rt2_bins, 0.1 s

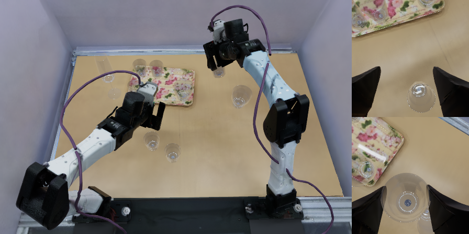R 528 -125 201, 64 33 -70, 48 -88 2, 61. L 324 132 149, 75 -32 -58, -40 -92 -1, 83. Camera -160 36 972, 49 0 -87, -2 -100 -1

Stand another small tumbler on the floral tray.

0 133 139 129 132 121 130 98 124 128 127 128 128 125 1
